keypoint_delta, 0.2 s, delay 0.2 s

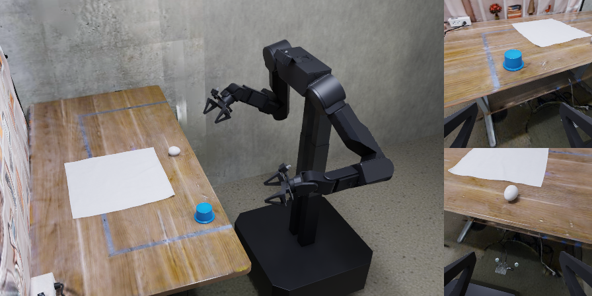R -52 1118 1900, -69 57 -45, -55 -1 83, 99. L 172 1122 1346, -94 34 5, 5 -1 100, 99. Base. Camera 1243, 0 56 83, 100 0 0

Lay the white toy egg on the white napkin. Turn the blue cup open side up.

R500500500 L500500500 B519493500
